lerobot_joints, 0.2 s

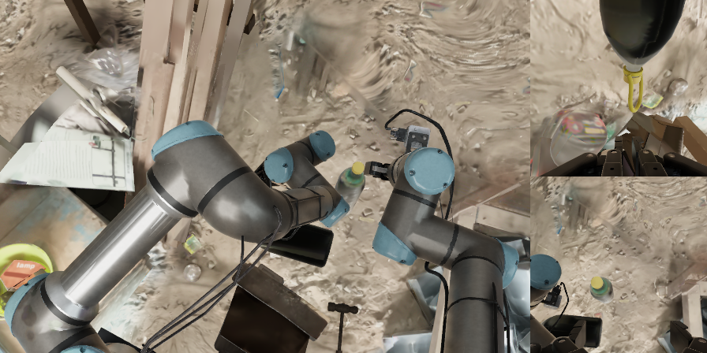R joints 94 -69 104 -143 -87 169, 638 -80 565, 30 7 -95, 26 -97 1, 87. L joints 67 -24 82 -111 -71 235, 571 262 196, -39 51 -76, -92 -20 34, 13. Camera 156 -6 1675, 30 15 -94, 45 -89 0
{"right_j1.pos": 93.6, "right_j2.pos": -68.9, "right_j3.pos": 104.3, "right_j4.pos": -142.9, "right_j5.pos": -86.5, "right_j6.pos": 169.4, "right_grip.pos": 99, "left_j1.pos": 67.0, "left_j2.pos": -24.2, "left_j3.pos": 81.8, "left_j4.pos": -111.3, "left_j5.pos": -71.3, "left_j6.pos": 234.7, "left_grip.pos": 15}

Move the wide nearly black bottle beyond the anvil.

{"right_j1.pos": 93.6, "right_j2.pos": -68.9, "right_j3.pos": 104.3, "right_j4.pos": -142.9, "right_j5.pos": -86.5, "right_j6.pos": 169.4, "right_grip.pos": 100, "left_j1.pos": 72.9, "left_j2.pos": -19.5, "left_j3.pos": 75.3, "left_j4.pos": -109.0, "left_j5.pos": -83.6, "left_j6.pos": 243.3, "left_grip.pos": 61}
